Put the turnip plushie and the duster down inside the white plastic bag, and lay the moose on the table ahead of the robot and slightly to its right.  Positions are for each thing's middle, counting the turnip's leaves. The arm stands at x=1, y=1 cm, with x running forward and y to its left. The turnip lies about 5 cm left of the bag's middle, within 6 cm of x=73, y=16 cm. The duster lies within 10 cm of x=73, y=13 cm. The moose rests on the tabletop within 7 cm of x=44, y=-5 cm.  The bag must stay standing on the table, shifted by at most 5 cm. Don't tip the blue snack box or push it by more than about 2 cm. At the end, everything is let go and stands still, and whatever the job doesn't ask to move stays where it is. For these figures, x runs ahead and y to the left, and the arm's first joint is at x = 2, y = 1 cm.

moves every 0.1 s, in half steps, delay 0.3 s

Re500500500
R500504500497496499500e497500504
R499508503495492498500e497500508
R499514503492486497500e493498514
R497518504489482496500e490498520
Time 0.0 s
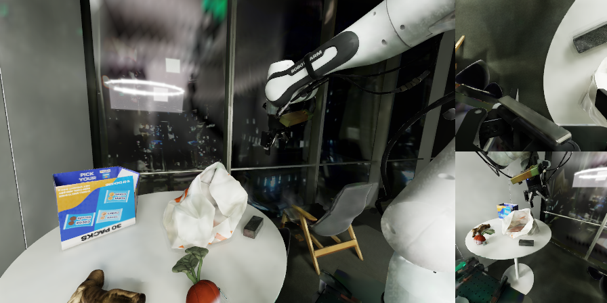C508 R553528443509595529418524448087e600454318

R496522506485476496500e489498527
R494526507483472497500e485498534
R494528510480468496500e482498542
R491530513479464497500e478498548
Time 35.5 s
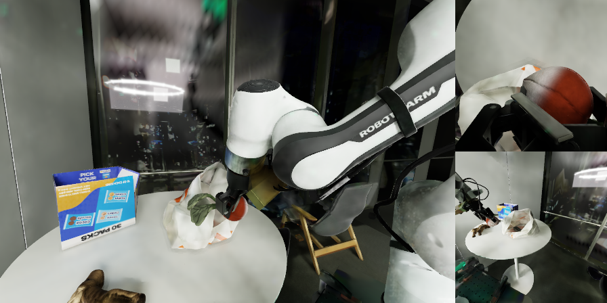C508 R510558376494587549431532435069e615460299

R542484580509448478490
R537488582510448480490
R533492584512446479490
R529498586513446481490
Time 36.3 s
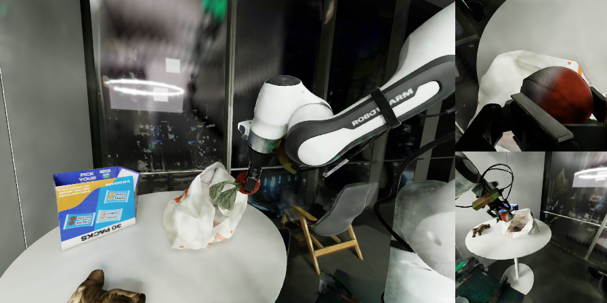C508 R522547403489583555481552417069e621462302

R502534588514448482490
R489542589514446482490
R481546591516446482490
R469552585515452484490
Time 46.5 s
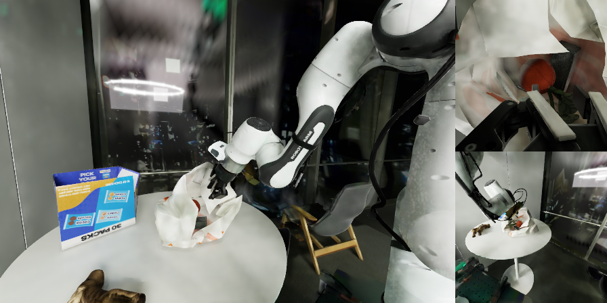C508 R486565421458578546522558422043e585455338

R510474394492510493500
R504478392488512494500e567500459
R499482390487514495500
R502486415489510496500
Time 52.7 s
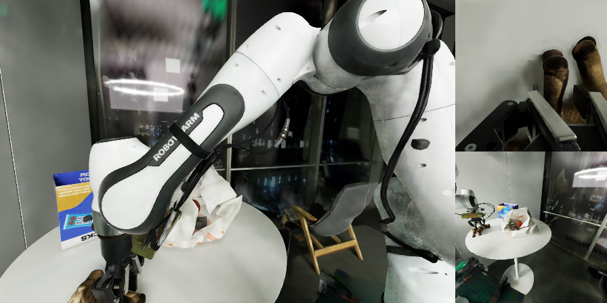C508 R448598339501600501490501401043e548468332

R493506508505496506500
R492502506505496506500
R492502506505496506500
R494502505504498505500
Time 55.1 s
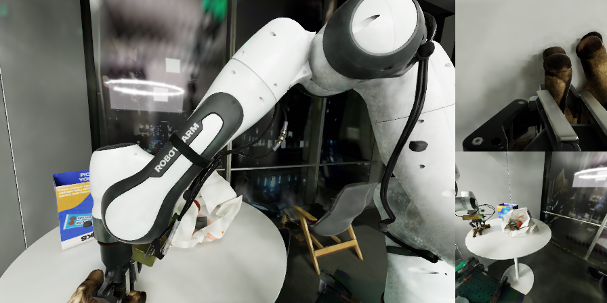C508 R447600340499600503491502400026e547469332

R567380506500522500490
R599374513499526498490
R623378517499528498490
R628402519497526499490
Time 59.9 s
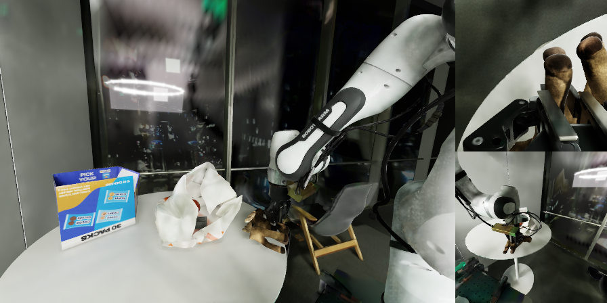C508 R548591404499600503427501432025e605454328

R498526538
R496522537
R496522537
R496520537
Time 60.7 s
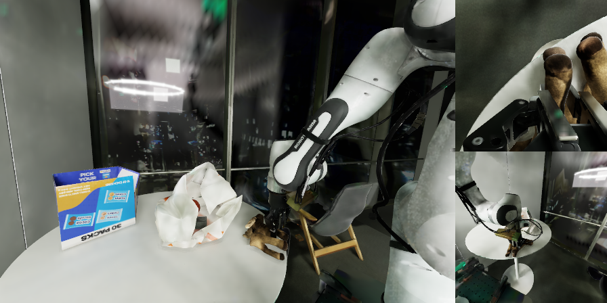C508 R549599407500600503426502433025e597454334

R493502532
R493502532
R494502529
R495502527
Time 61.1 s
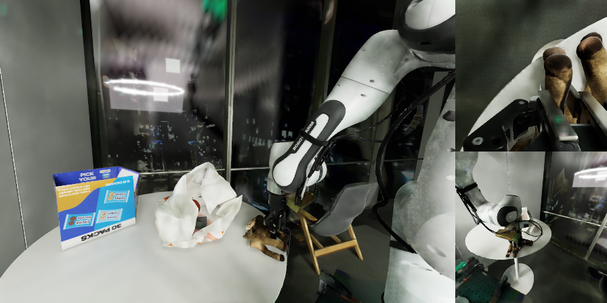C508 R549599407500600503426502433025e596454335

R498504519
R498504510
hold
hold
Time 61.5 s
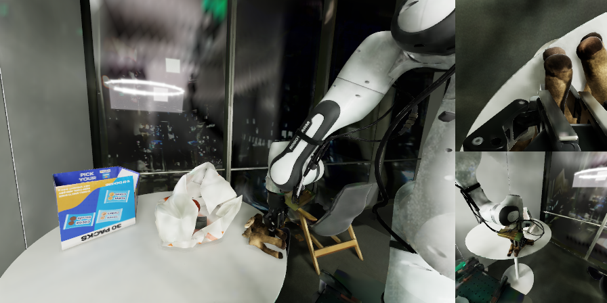C508 R549599410500600504426502432025e594454336

R502500495
R502498495
R502498495
R502498495
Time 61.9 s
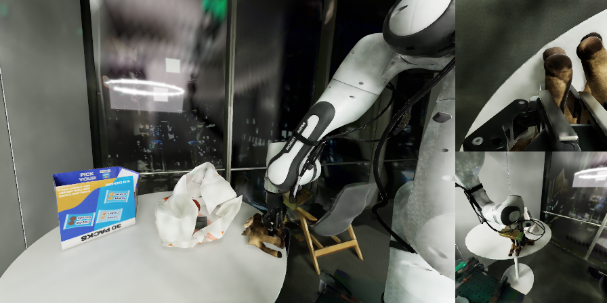C508 R548600411501600504427503432025e592455338

R502498495
R502498495
R502498495
R502498495
R502498495498500501519
R502498495498500501519
R502496495498500501519
R500496496500500500511
R500472496
R500450496
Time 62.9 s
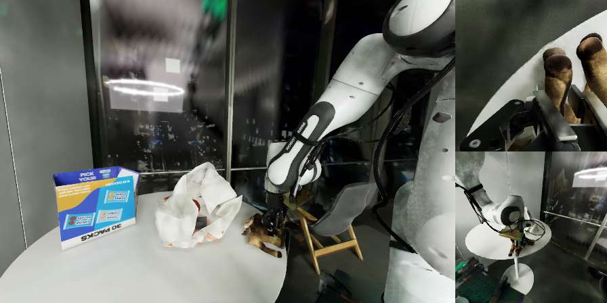C508 R549600411501600503427503432037e593455338

R501410497500500500540
R502378499500500500540
R502354504502502499540
R505342506504502498532
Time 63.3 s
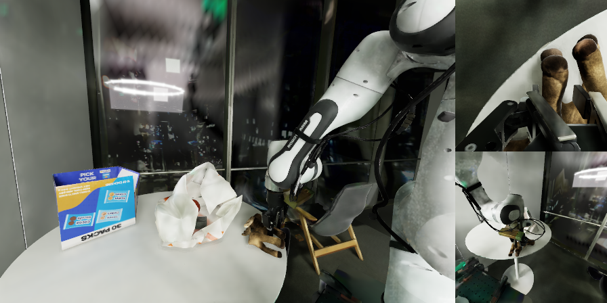C508 R548596410500600502427501432046e597454334

R508340507505504496523
R510344506504504494513
R511390508506504493500
R510434511506504493500
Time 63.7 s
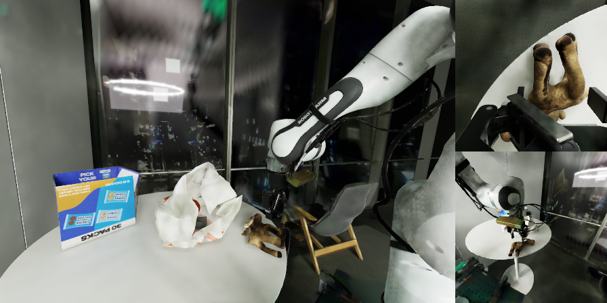C508 R547576409497600501428499431083e609455324

R510474513505506491500
R510494513504506489500
R511498515504506489500
R509498515504506489500
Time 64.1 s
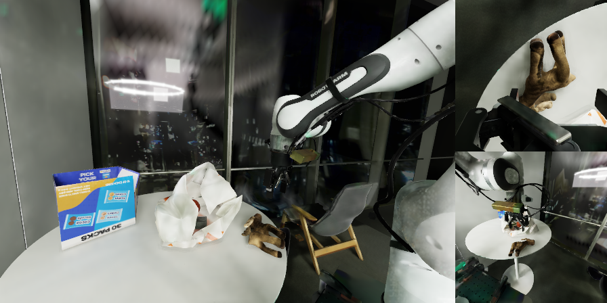C508 R547562408496600502428498430087e617457317

R507498514502504490500
R504500514501502493500
R502500513
R500500509
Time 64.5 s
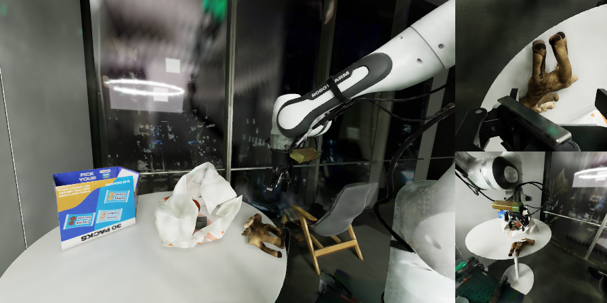C508 R548562409499600503427501432087e617457316

R500500504
hold
hold
hold
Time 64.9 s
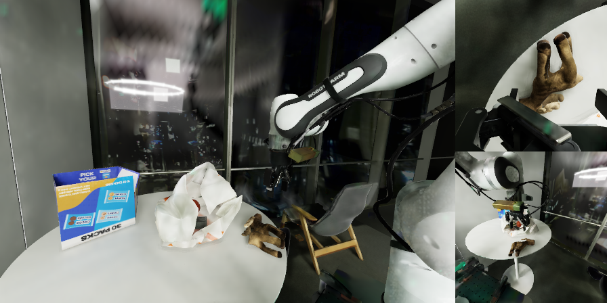C508 R549562410501600503427503432087e615457317

hold
hold
hold
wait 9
R501502497
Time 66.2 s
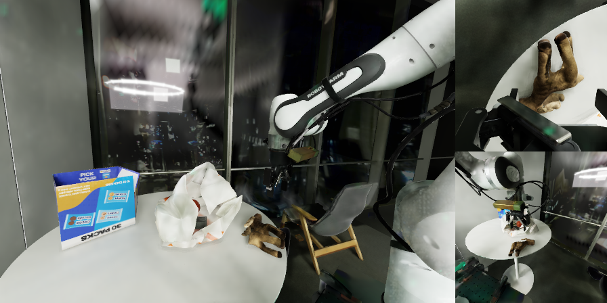C508 R549562411501600503427503432087e615456317

R501504497
R499504498
R499502498
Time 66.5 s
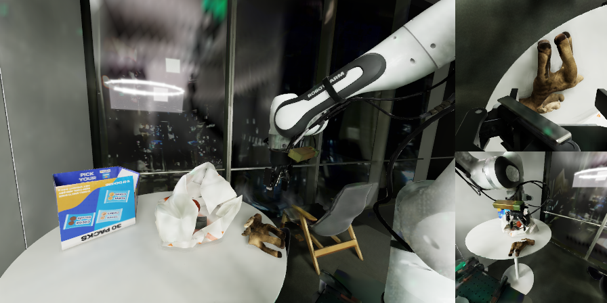C508 R549562410501600503427503432087e615456317

done
